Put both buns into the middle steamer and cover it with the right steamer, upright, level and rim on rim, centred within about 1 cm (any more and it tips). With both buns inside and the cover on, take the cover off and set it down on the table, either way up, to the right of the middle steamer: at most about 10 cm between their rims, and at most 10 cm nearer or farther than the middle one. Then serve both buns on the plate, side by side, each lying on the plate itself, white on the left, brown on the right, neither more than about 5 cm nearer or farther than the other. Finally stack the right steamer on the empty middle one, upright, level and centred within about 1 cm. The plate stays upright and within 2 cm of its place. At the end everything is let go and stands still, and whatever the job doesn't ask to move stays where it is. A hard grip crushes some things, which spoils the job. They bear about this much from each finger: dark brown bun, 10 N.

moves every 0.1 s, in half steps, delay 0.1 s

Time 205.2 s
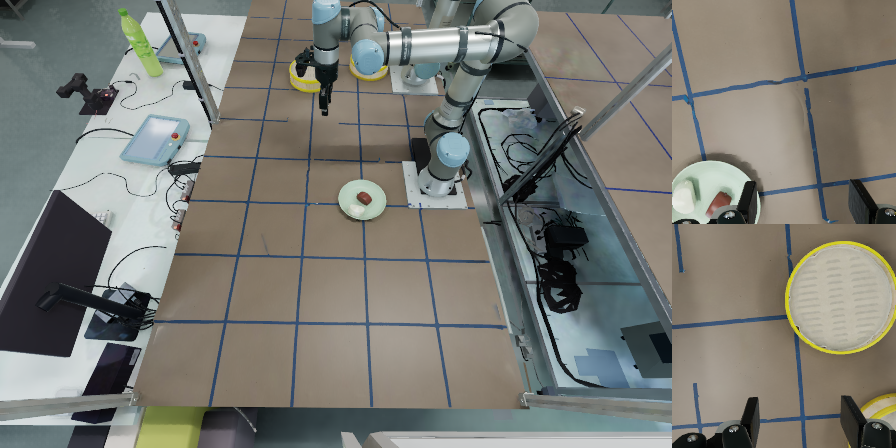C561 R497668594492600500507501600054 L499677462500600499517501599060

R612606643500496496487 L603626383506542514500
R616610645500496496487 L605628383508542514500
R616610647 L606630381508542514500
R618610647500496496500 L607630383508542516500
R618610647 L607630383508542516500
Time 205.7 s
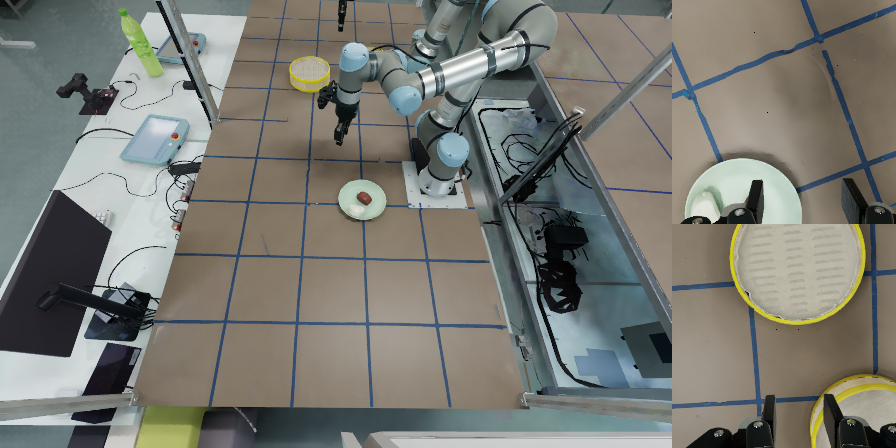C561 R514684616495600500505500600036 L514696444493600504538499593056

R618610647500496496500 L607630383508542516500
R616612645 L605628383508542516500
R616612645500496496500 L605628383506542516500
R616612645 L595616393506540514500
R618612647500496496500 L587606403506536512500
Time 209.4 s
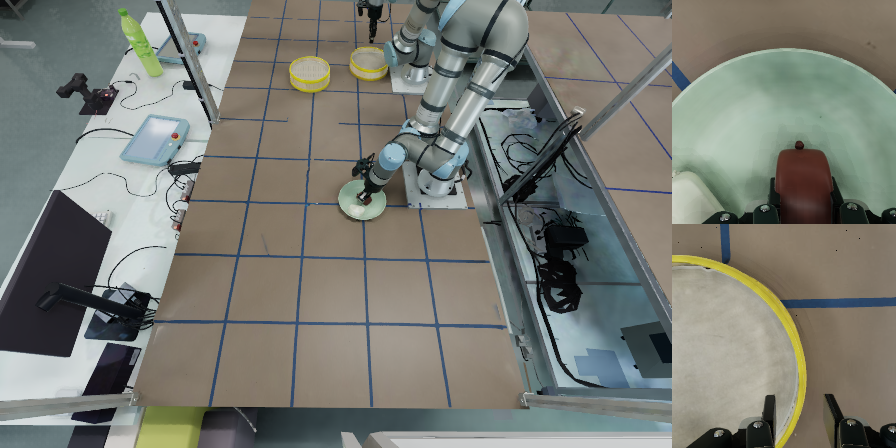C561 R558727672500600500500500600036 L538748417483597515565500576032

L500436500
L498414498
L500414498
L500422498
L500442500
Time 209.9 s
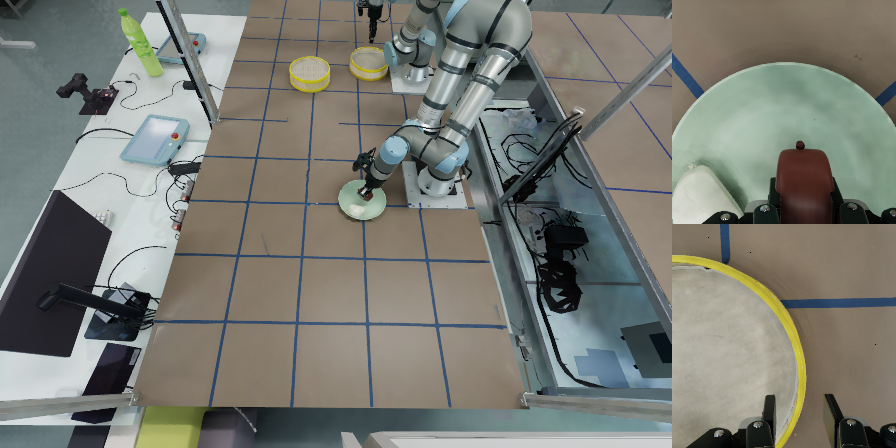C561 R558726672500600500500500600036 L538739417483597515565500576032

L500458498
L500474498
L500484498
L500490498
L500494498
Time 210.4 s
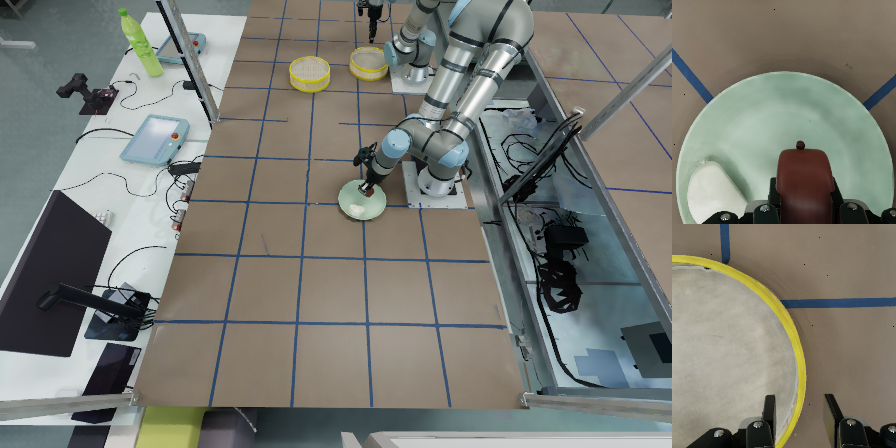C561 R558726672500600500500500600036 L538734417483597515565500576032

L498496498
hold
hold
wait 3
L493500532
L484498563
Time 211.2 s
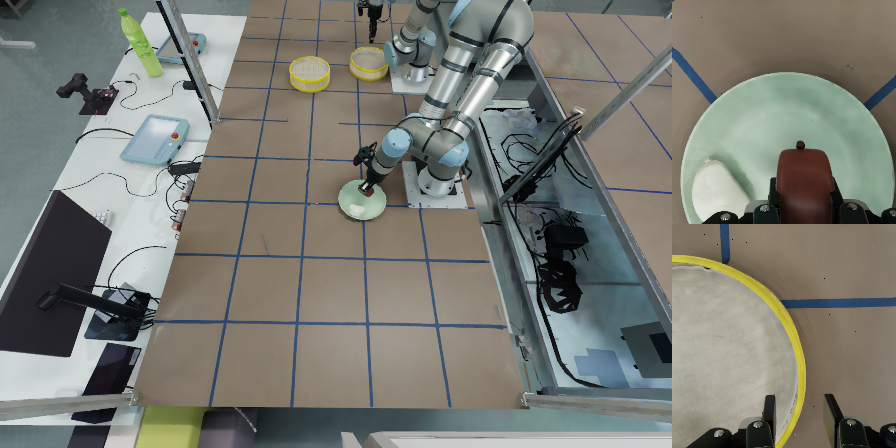C561 R558726672500600500500500600036 L537733417483597515565500576032

L471496615
L461494655
L451492684
L448490702
L446490712500502500500
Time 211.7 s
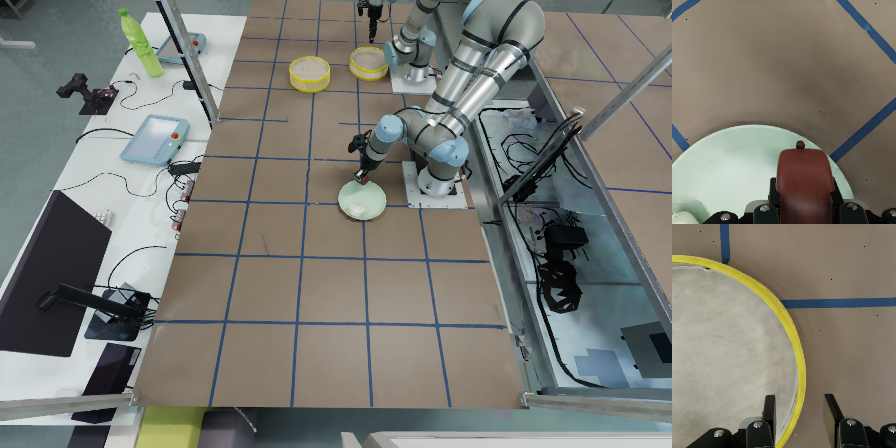C561 R558726672500600500500500600036 L532732434483597515565500576032

L444488716
L445490718
L445490720
L445490720500502500500
L445490720
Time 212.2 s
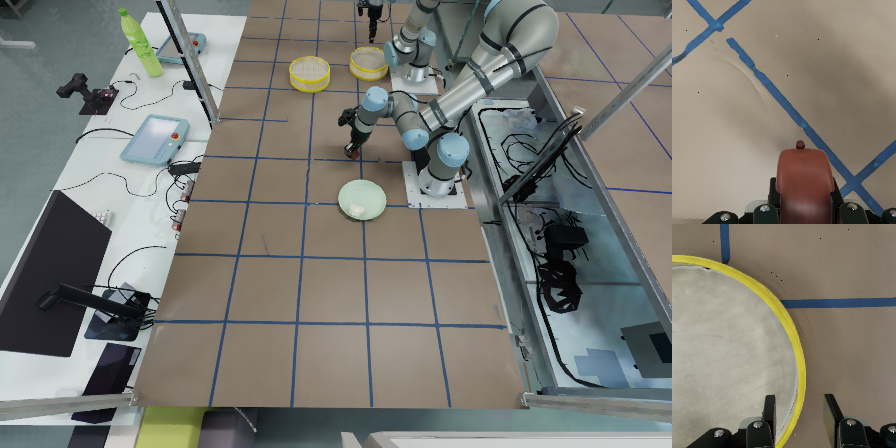C561 R558726672500600500500500600036 L523730466483597515565500576032

L445490720
L445490720
L445490720500502500500
L445490720
L445492720
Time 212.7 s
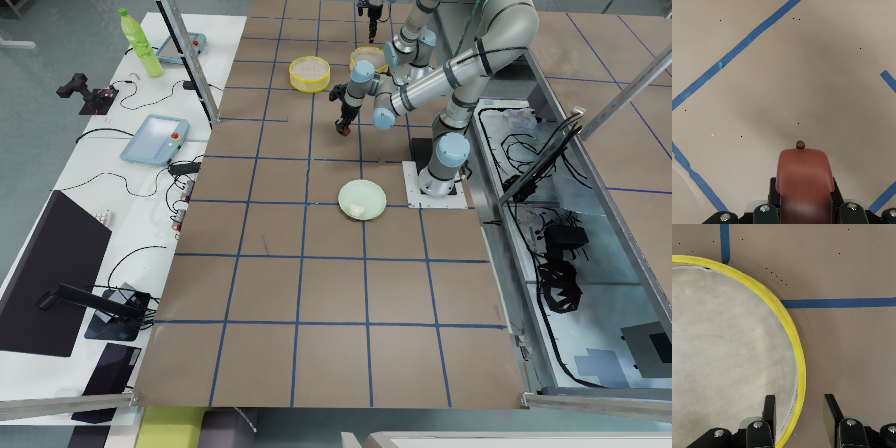C561 R558726672500600500500500600036 L514728498483597515566500575032

L445492720
L445492720500502500500
L447492720
L447492720
L447492720
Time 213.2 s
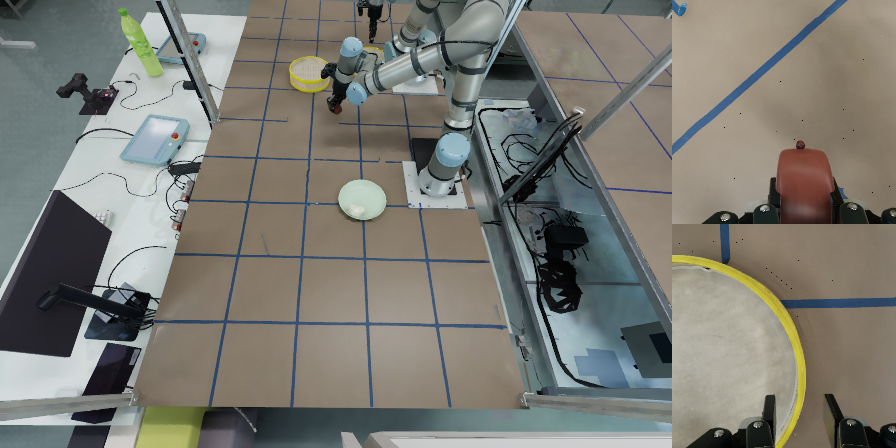C561 R558726672500600500500500600036 L505727531483597515567500575032

L445492718498502500500
L445492718
L445492718
L445490718500502500500
L447490718
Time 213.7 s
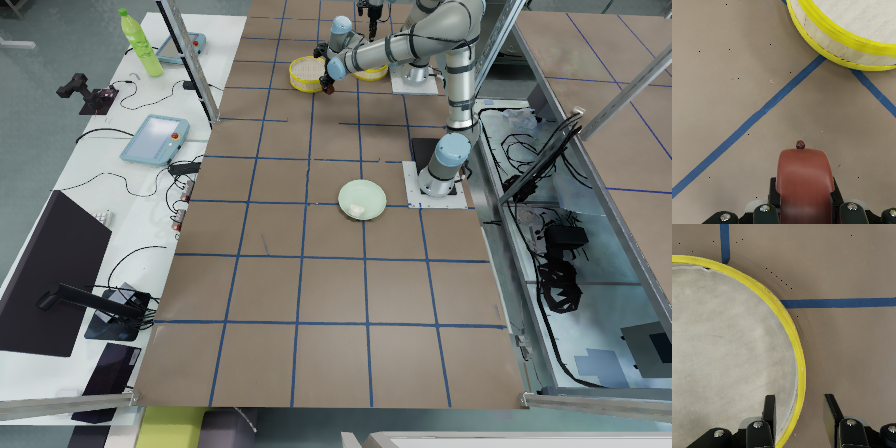C561 R558726672500600500500500600036 L496725564483597515567500574032

L446490716
L446492716500502500500
L444492716
L446496714
L446500712498502498500
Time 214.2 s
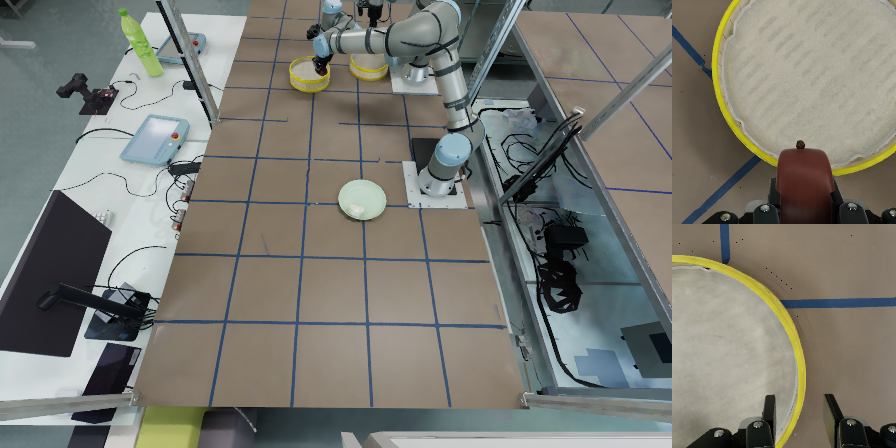C561 R558726672500600500500500600036 L487724597483597516568500574032

L457540671
L470578631
L482598583
L491608546
L497594522
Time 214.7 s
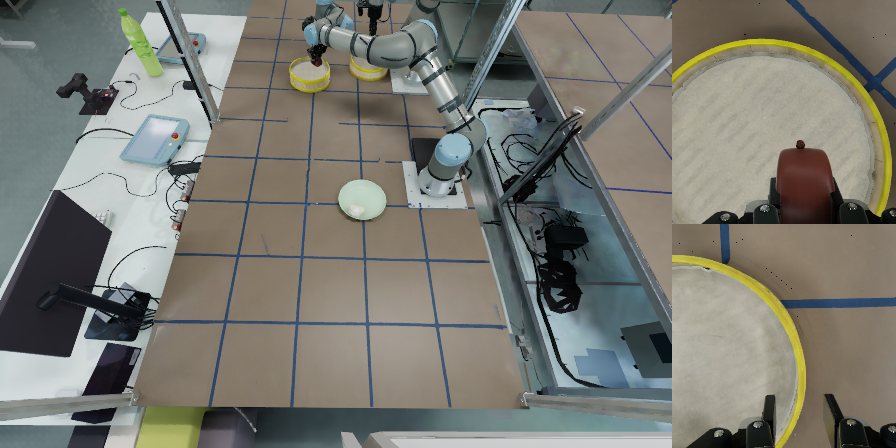C561 R558726672500600500500500600036 L481730621484598515568500573032

L498578510
L500554504500502500516
L502538500500502500516
L502524500500502500516
L502514500500500500516
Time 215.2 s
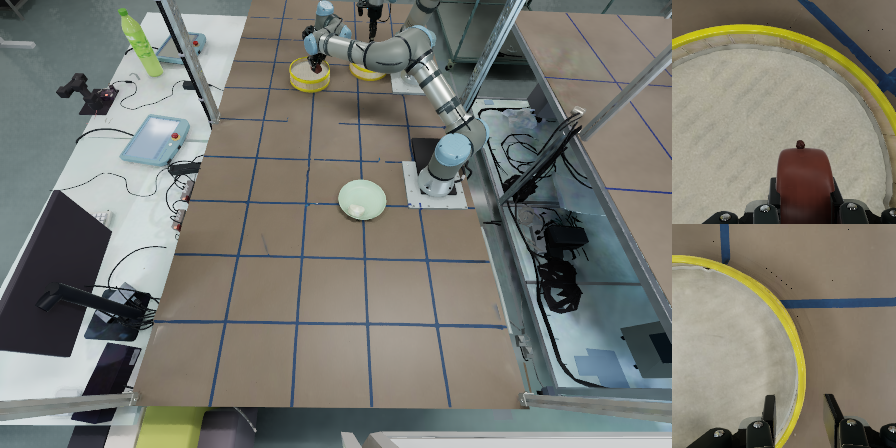C561 R558726672500600500500500600036 L480740624484597515569500573036

L502508500500500500508
L502506498
L502504498
hold
hold
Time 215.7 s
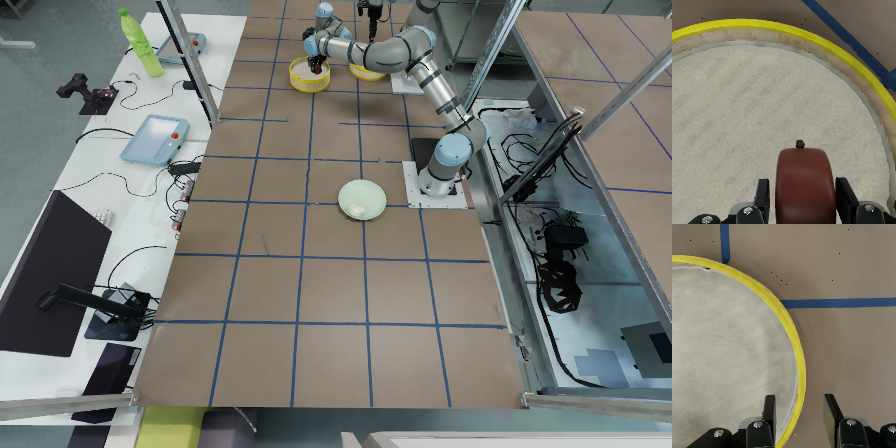C561 R558726672500600500500500600036 L481742624484597516569500573048

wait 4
L500466502
L500434500
L502386492498496502515
L503348482496492504515
L516370429494490506515
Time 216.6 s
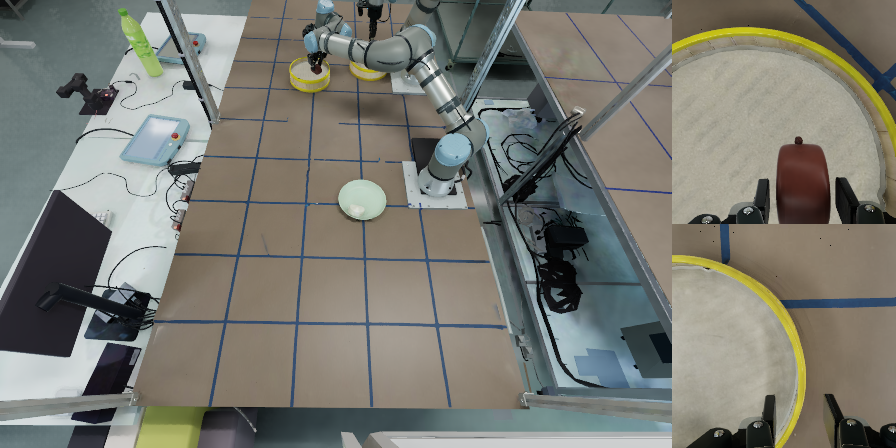C561 R558726672500600500500500600036 L481736623484598515568500573048

L528402379492486508515
L541444333492486508507
L548474302492484508500
L554492286492484508500
L555502278492484508500
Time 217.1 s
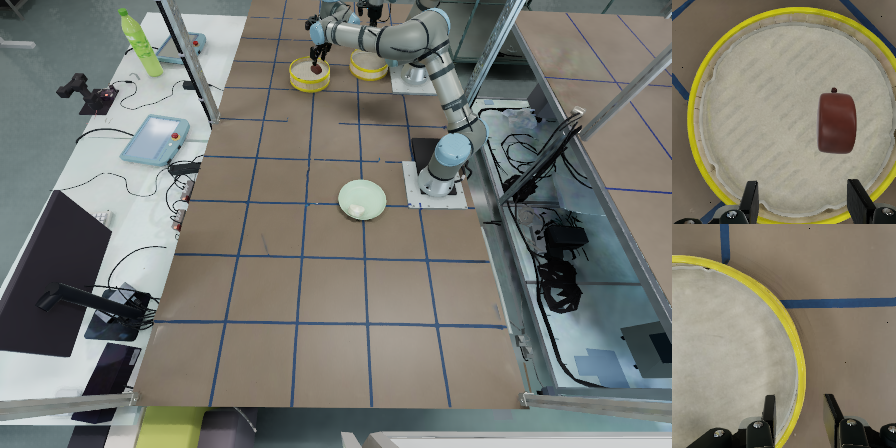C561 R558726672500600500500500600036 L485722605479597510563506577063

L557506274490482508500
L557508274490482508500
L557508274490482508500
L557508274490484508500
L557508274492484508500
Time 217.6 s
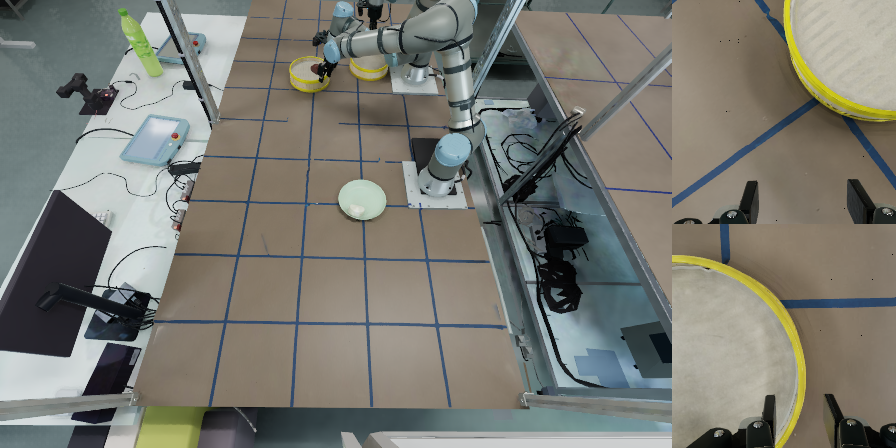C561 R558726672500600500500500600036 L494723572474597503556512582063

L557508274492484508500
L557508274492484508500
L557508276490484508500
L559508276490484508500
L559508276490484508500
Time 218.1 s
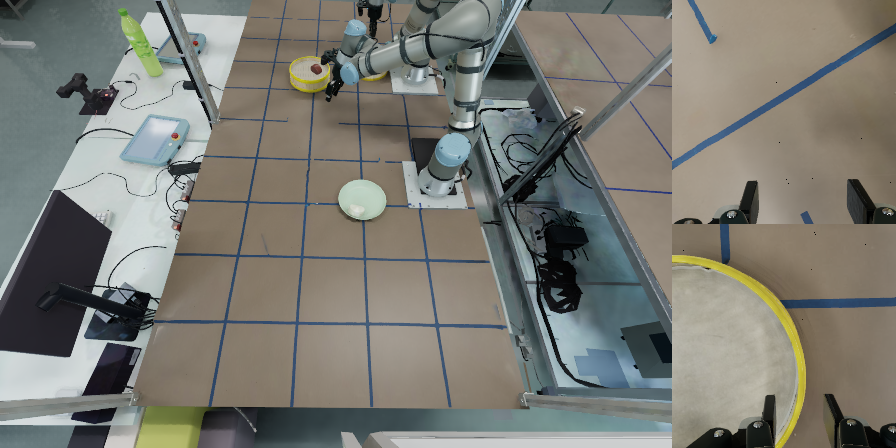C561 R558726672500600500500500600036 L502724538470595497548518586063

L559508276490482508500
L557508276490482508500
L557508276490482508500
L557508278492484508500
L559510278492484508500
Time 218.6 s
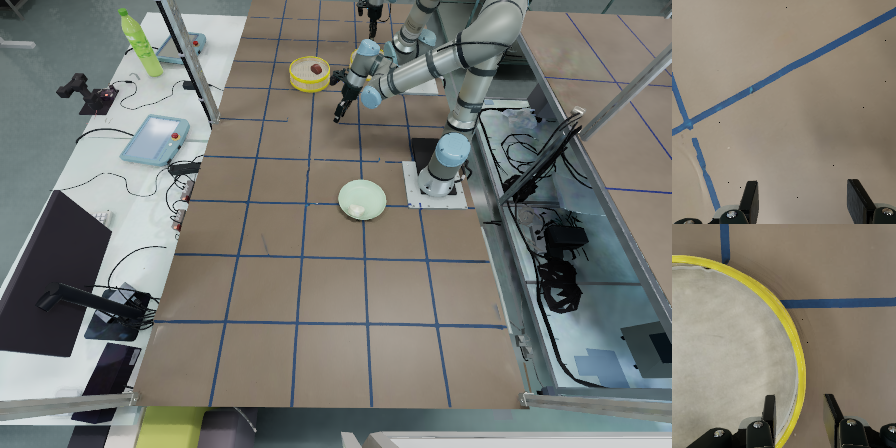C561 R558726672500600500500500600036 L511725504467594489539524589063

L559510278492484508500
L559510278490484508500
L559510278490484508500
L559508278490484506500
L559508278490484506500
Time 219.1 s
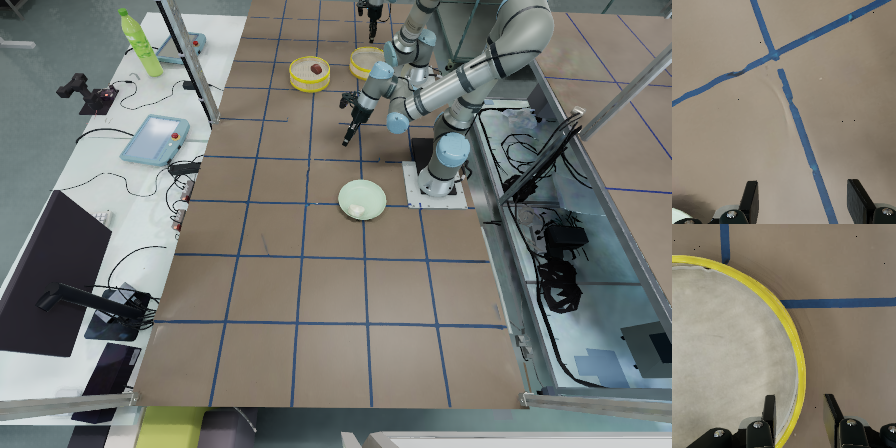C561 R558726672500600500500500600036 L519726470464592482531530590063

L561508280490482506500
L561510280490482508500
L561510280490482508500
L559510280490484508500
L556508296492486508500
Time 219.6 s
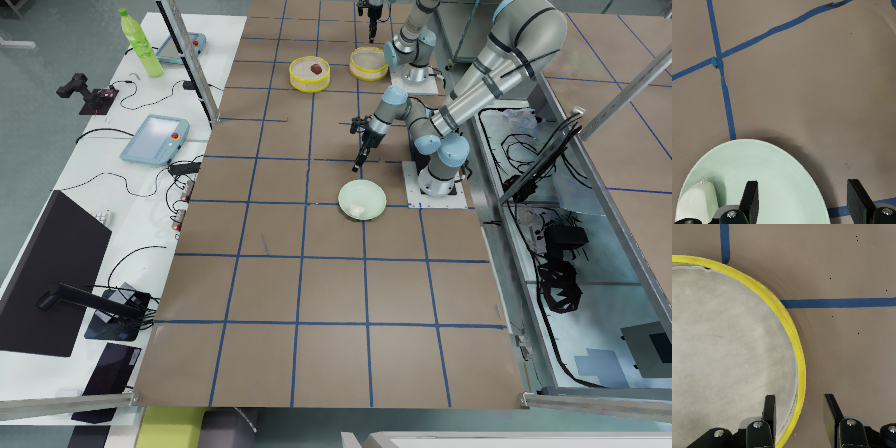C561 R558726672500600500500500600036 L528727437463589474521535591063

L552506312492486506500
L541504349494488506500
L532504381494490504500
L522502421496494504500
L515502454
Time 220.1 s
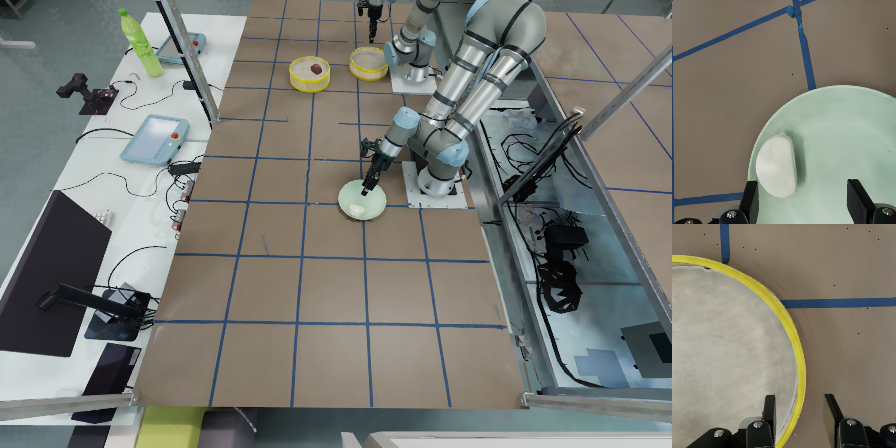C561 R558726672500600500500500600036 L535728410462587469514539591063

L507500476
L504500488
L502500494
hold
hold
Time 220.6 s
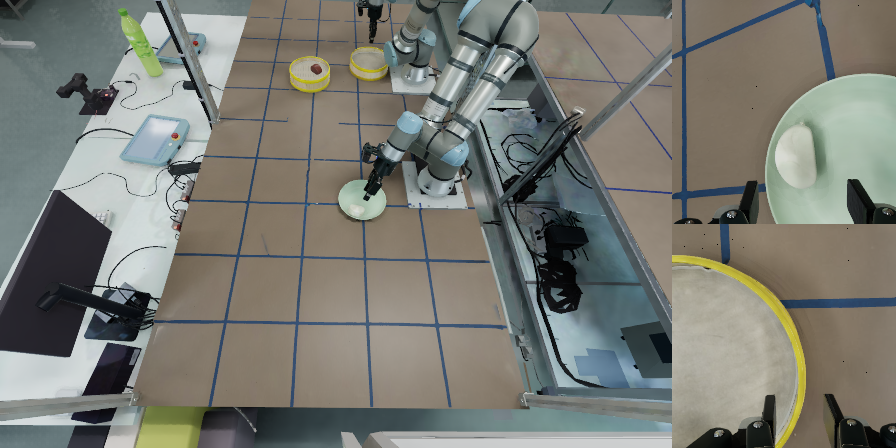C561 R558726672500600500500500600036 L536728406461586468512540591063

hold
hold
hold
L492520494502494502500
L484540486504490504500
L473564479504488504500
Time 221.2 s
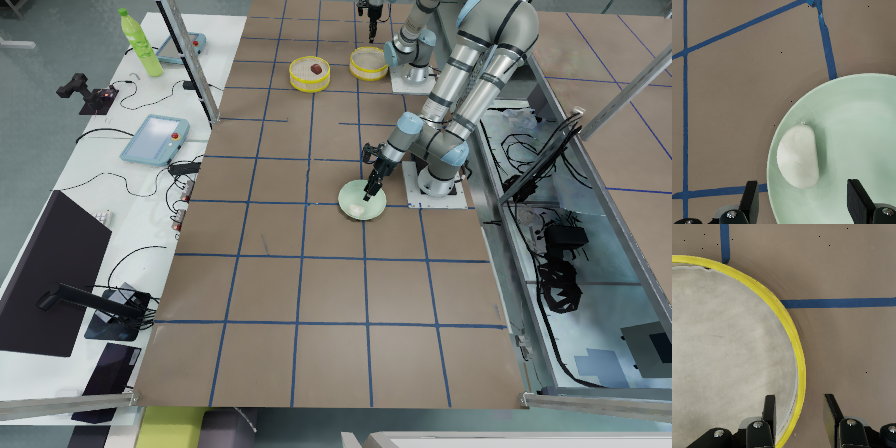C561 R558726672500600500500500600036 L536728406461586467511540591063

L465582473504490502500
L465584471502494502500
L467580473
L473566479
L477554483
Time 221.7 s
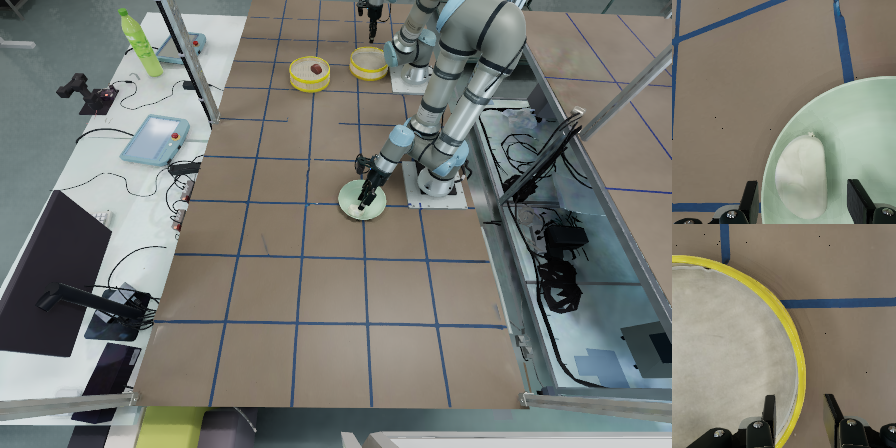C561 R558726672500600500500500600036 L531739401461586467507538592063

L484536488500498500472
L490524492500498500472
L494514496500500500472
L496506498
L498504498500500500482
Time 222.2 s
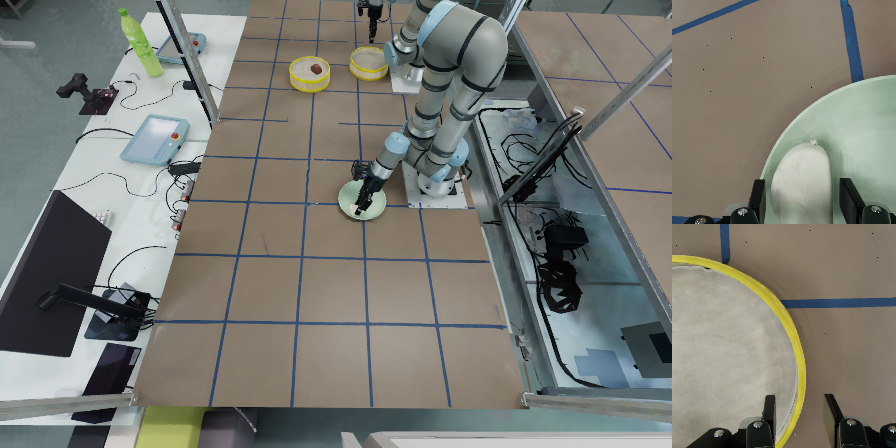C561 R558726672500600500500500600036 L529745400461586467506538592046

L498502500
L498482500
L498464500
L500436500
L500416500
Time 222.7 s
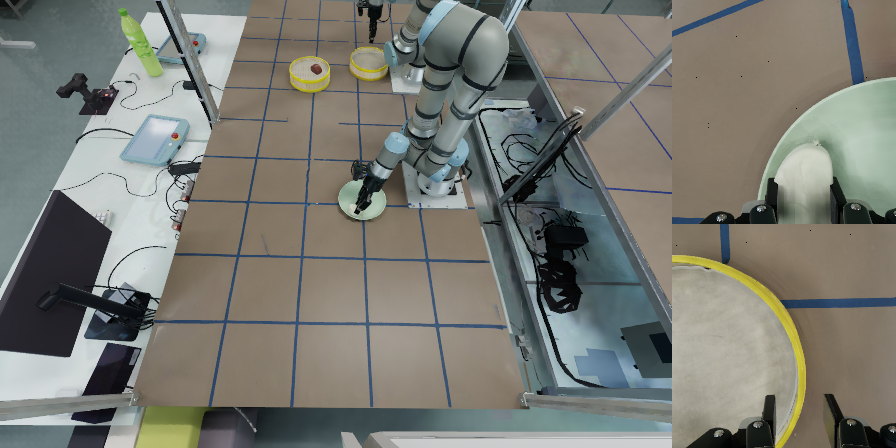C561 R558726672500600500500500600036 L529743400461586467506538592035

L500416500
L502422500
L502442502
L502460502
L502476500
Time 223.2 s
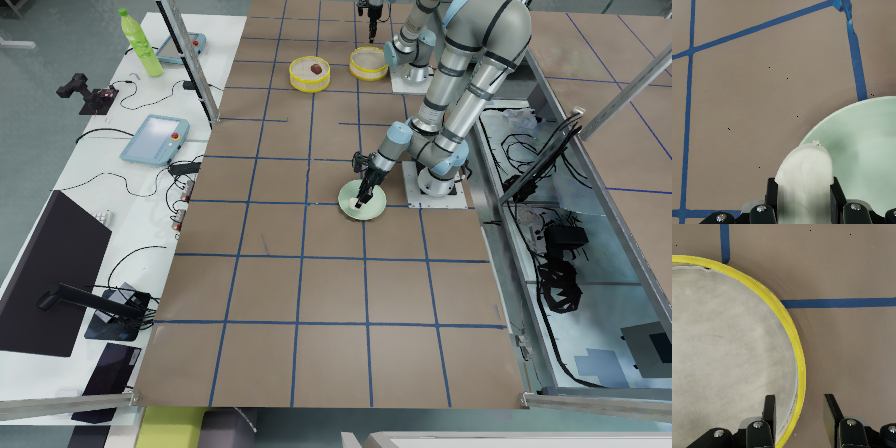C561 R558726672500600500500500600036 L529732400461586467506538592035

L502486500
L500492500
L500494500
hold
hold
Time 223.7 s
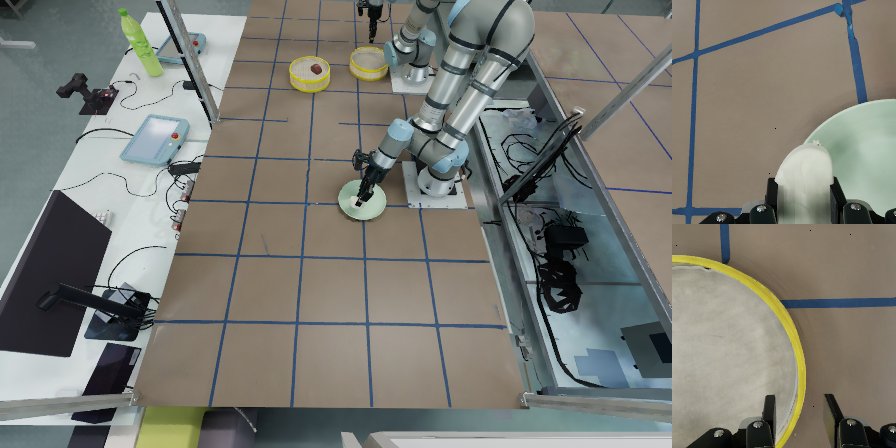C561 R558726672500600500500500600036 L529730400461586467506538592035

hold
hold
hold
hold
R496518504 L491500532502504498500
R492536508 L482500565504506498500
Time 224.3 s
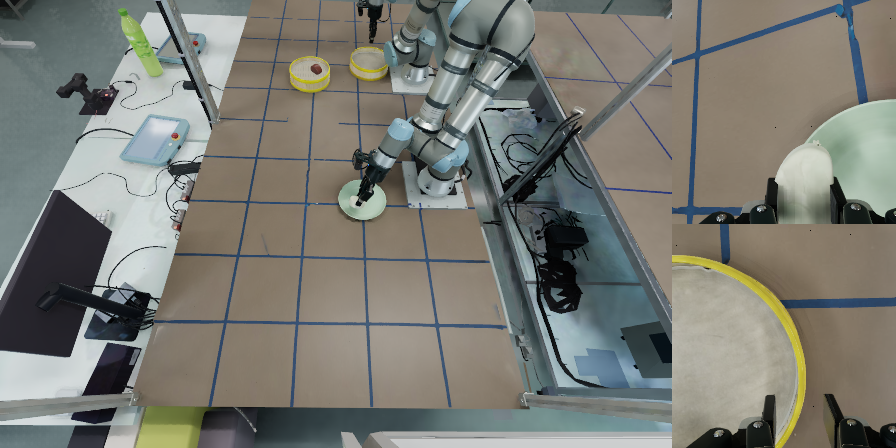C561 R558726672500600500500500600036 L529730400461586467506538592035

R492544508 L467498615506510496500
R492546506 L455496653506514494500
R494542502 L447494684508516492500
R496540500 L442492702508518492500
R498536500 L440492712508518492500
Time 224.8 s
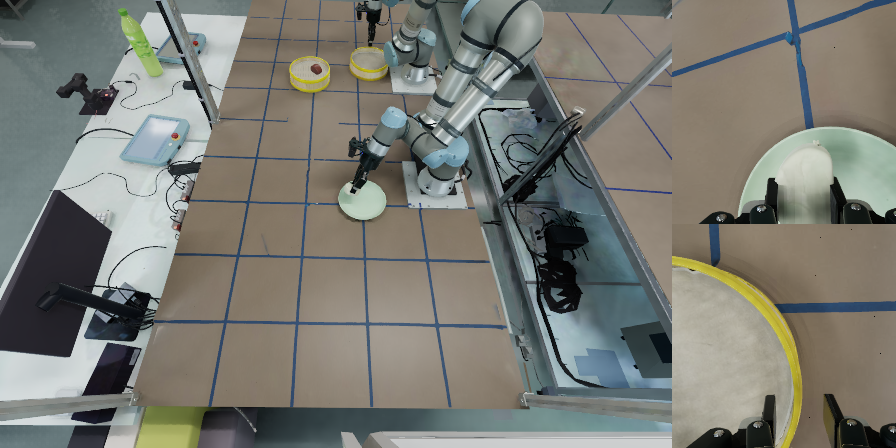C561 R557732673500600500501500600036 L523729417462588471512535593035

R500536498 L441492718508520492500
R500536498 L441492720508520492500
R500536498 L441492722510520490500
R500538498 L441494722510520490500
R500538498 L441494722510520490500
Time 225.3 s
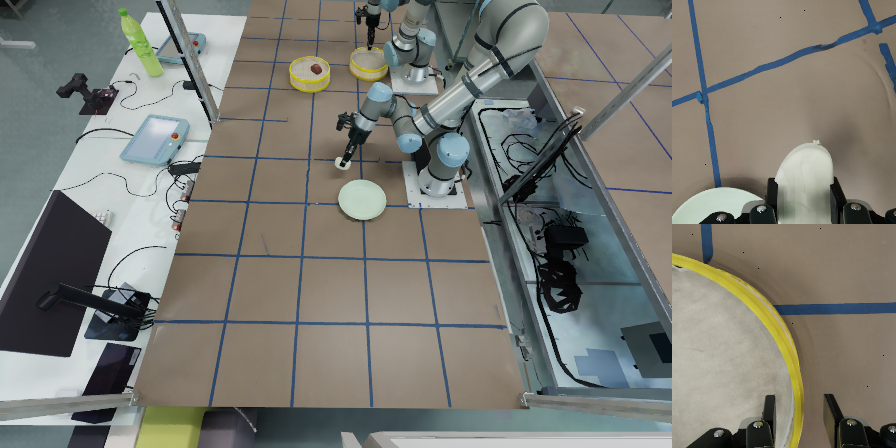C561 R557737673500600500501500600036 L514728449463591479523530592035

R500530500 L441494722508520490500
R500520500 L441494722508520492500
R500512500 L441494722508520492500
R500506498 L441494722510518492500
R500504498 L439494722510518490500
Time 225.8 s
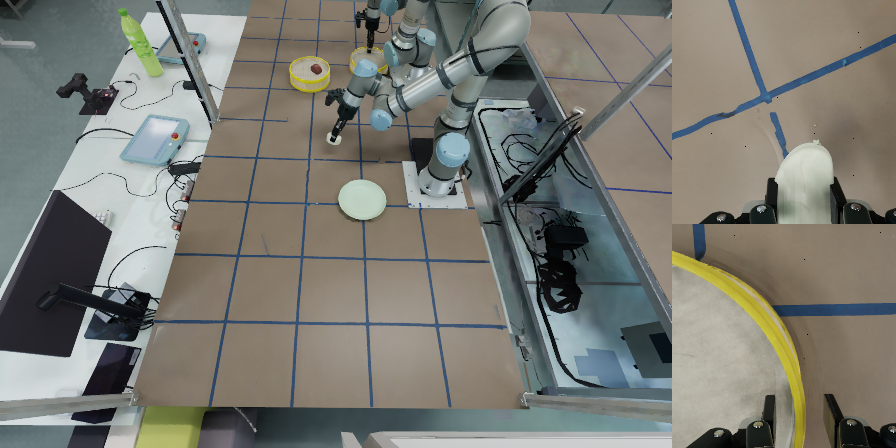C561 R557741673500600500501500600036 L504726483466593487534525591035

L439494722510518490500
L439496722510520490500
L441496722510520490500
L441496722510520492500
L441496722508520492500
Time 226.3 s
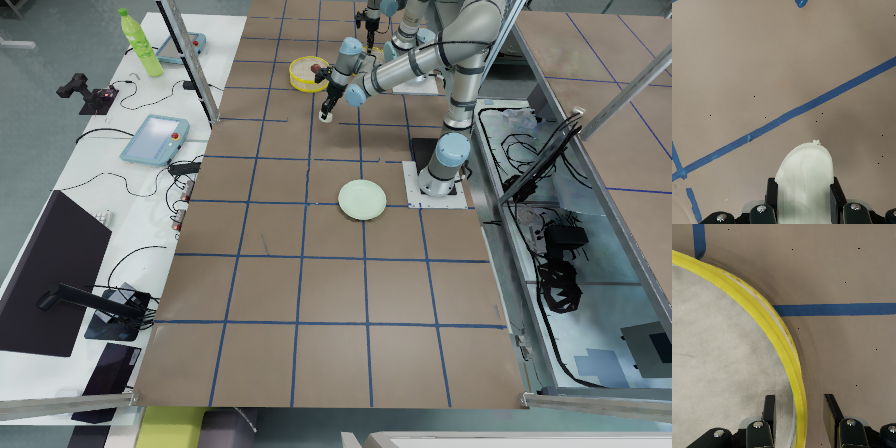C561 R557742673500600500500500600036 L494725516469595496544518588035

L441496722508520492500
L441496720508520490500
L441496720510520490500
L441496720510520490500
L441496720510520490500
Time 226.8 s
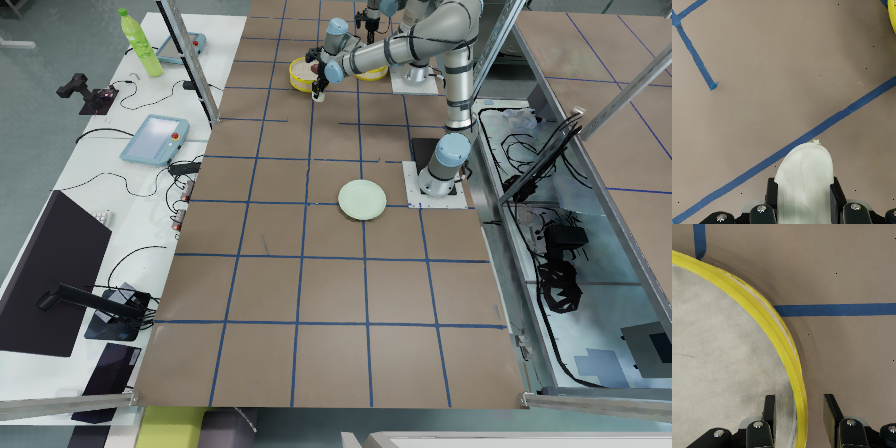C561 R557742673500600500500500600036 L485724549474596503554512583035

L439496720510520490500
L439496720510518492500
L441496720510518492500
L441500718508518492500
L441502718508520492500
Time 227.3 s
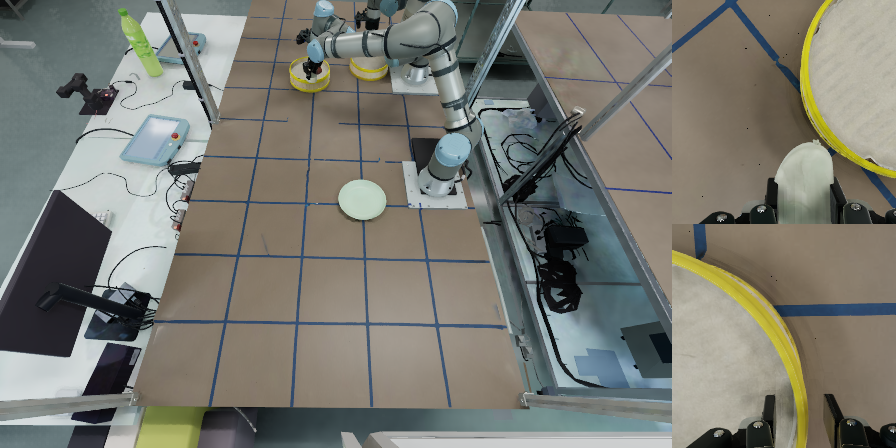C561 R557742673500600500500500600036 L475722583479597510562505578035

L451540680506516492500
L464578641506512494500
L479600589504508496500
L488610552
L495598526
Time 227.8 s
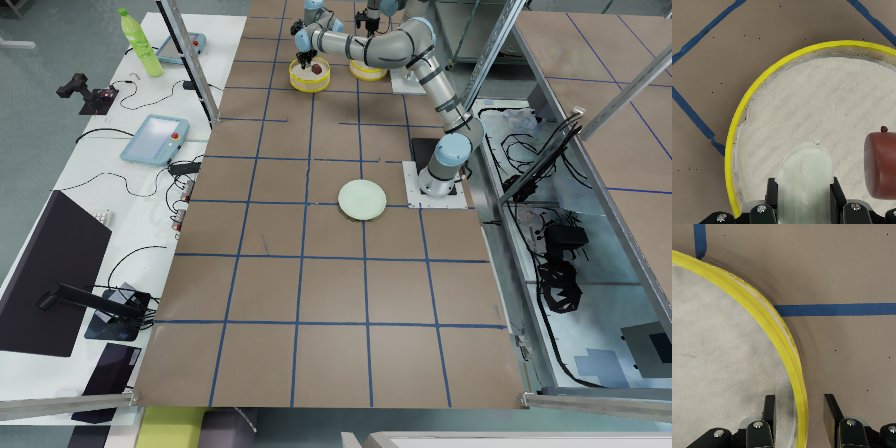C561 R557742673500600500500500600036 L468728608483597515568501573035

L496584512
L500560506500500500519
L502542502500500498519
L502526500500500498519
L502518500500500498519
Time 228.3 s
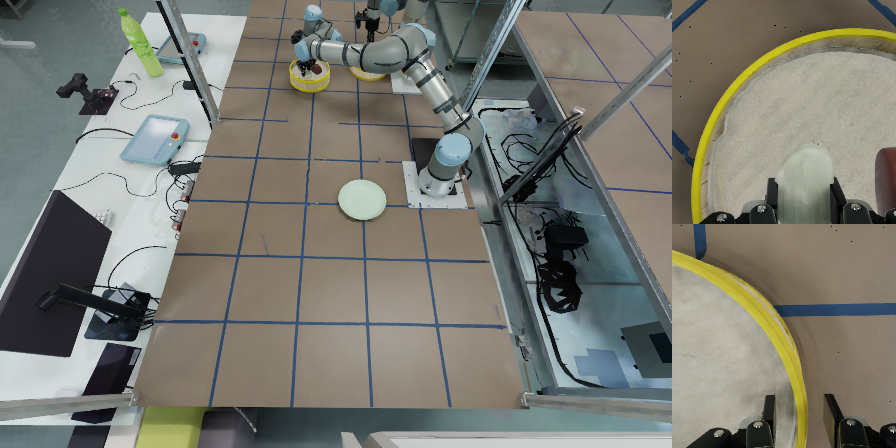C561 R557742673500600500500500600036 L467739610483597516568500573040

L500512500500500498510
L500510498
L500508498
L500504498
hold
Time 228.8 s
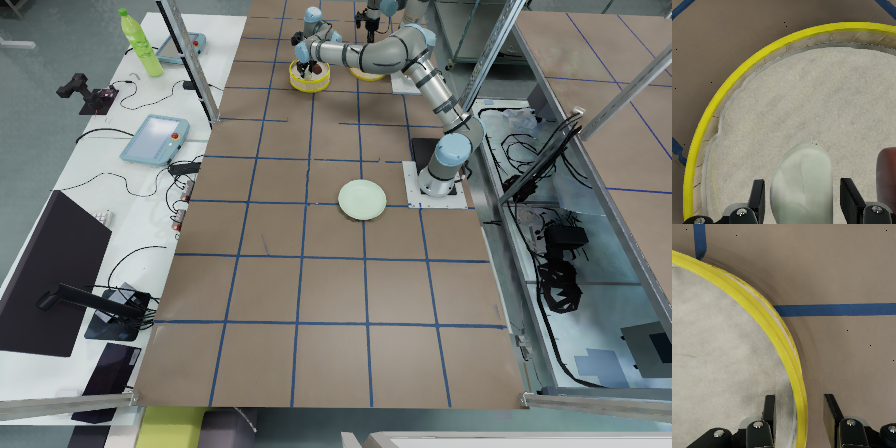C561 R557742673500600500500500600036 L468740610484597516569500573054

hold
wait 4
R500500500500500500464 L500468500
R500500500500500500464 L500436500
R500498500500500500463 L501392482
L501350466
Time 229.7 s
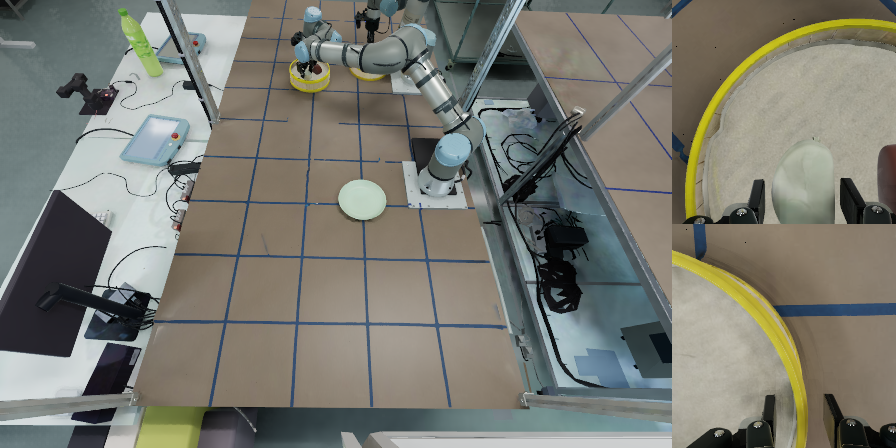C561 R557742673500600500500500600029 L468739610484598515568499573054

R500498500500500500479 L507366416
R500496500500500500492 L514390374
R500468500500500500492 L519430335
R500438500500500500492 L522458313
R500398500 L522476315
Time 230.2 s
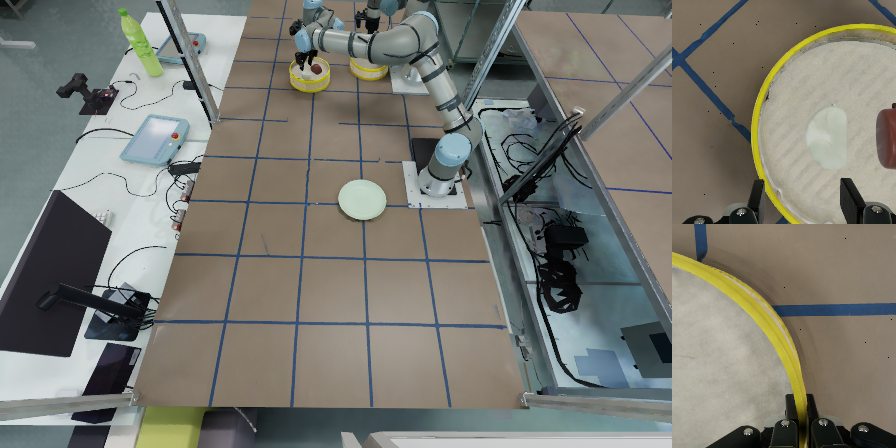C561 R557740673500600500500500600008 L469722596484598515568500573054

R500366500 L523486325
R480354493 L520492359
R462352485 L515494390
R417390468 L510496430
R381430456 L505496458
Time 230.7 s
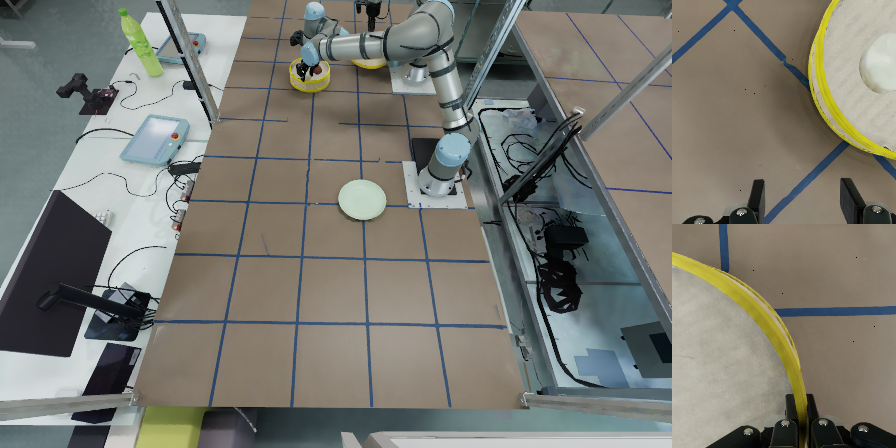C561 R555722672500600500501500600008 L472720572484598515568500573054

R350468446 L503494478
R332494439 L502494490
R322506437 L500494496
R318512433 L500496500
R314516434
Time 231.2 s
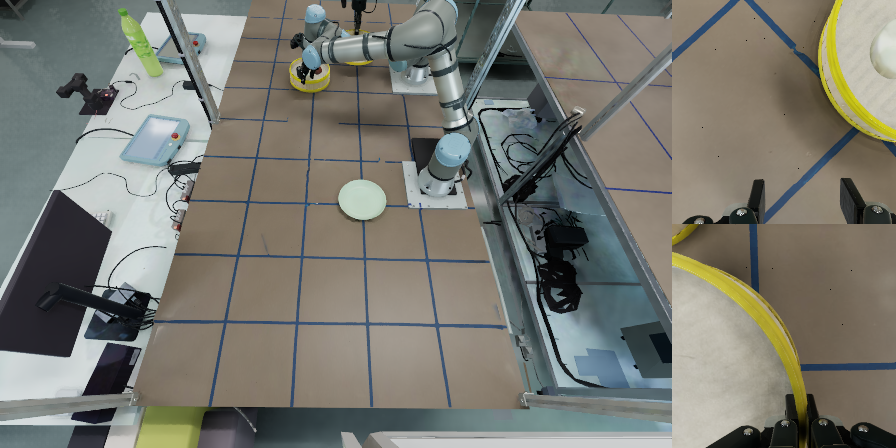C561 R533716665500600500501500600008 L472720568484597516568500573054

R314518434
R314518432
R314520432
R314520432
R314520434
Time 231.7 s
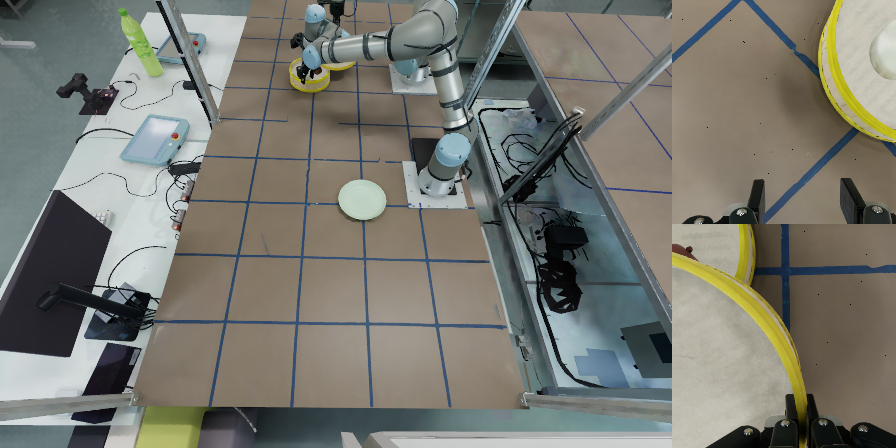C561 R505718655500600500501500600008 L472720568484597516568500573054

R326518437
R340518443
R372516452
R399514461
R433510474
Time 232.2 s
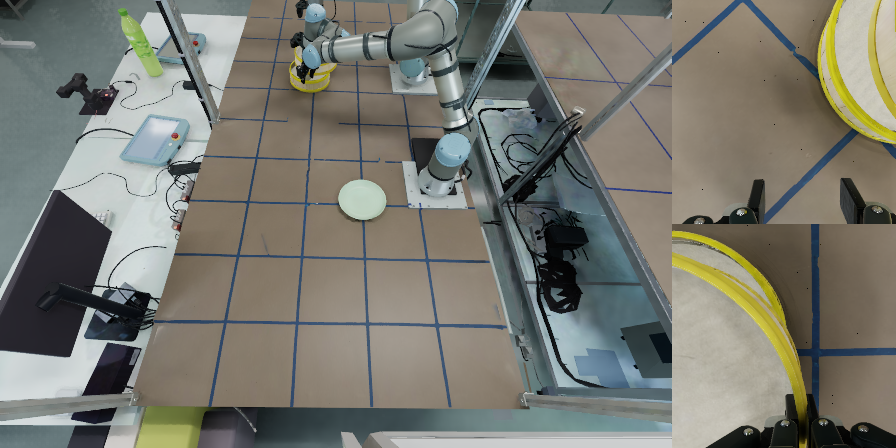C561 R480720647500600500501500600008 L472719568484597516568500573054

R459508483
R480506491
R490504494
R496504498
hold
